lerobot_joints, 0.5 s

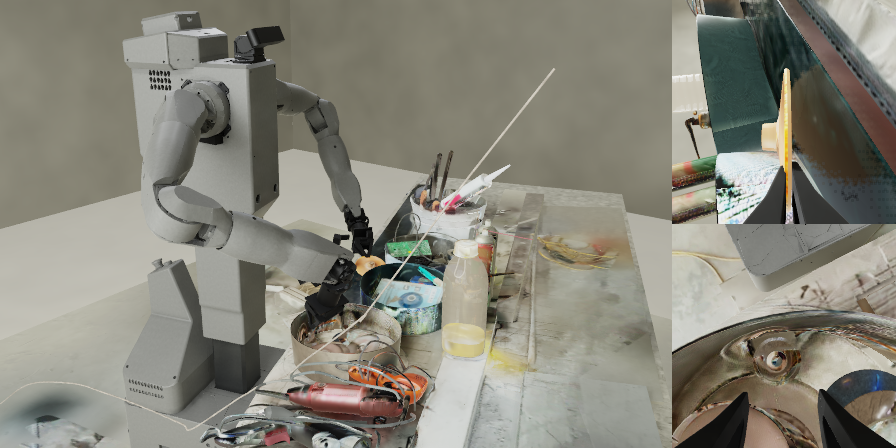R joints -55 -61 89 99 7 28 72, 406 -256 79, -38 19 -91, 44 90 1, 43. L joints 26 75 -84 -101 -49 -11 -29, 377 261 61, 48 -80 -37, -19 31 -93, 4. Camera 976 -1649 907, -33 88 -34, 94 35 0
{"right_j1.pos": -55.4, "right_j2.pos": -61.2, "right_j3.pos": 89.3, "right_j4.pos": 99.2, "right_j5.pos": 7.3, "right_j6.pos": 28.2, "right_j7.pos": 71.6, "right_grip.pos": 48, "left_j1.pos": 26.4, "left_j2.pos": 75.3, "left_j3.pos": -84.0, "left_j4.pos": -101.0, "left_j5.pos": -49.0, "left_j6.pos": -11.2, "left_j7.pos": -29.3, "left_grip.pos": 4}

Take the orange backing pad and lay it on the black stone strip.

{"right_j1.pos": -53.6, "right_j2.pos": -60.7, "right_j3.pos": 90.2, "right_j4.pos": 98.7, "right_j5.pos": 9.8, "right_j6.pos": 27.7, "right_j7.pos": 69.2, "right_grip.pos": 49, "left_j1.pos": 26.8, "left_j2.pos": 75.9, "left_j3.pos": -83.9, "left_j4.pos": -102.6, "left_j5.pos": -49.0, "left_j6.pos": -10.7, "left_j7.pos": -23.4, "left_grip.pos": 25}
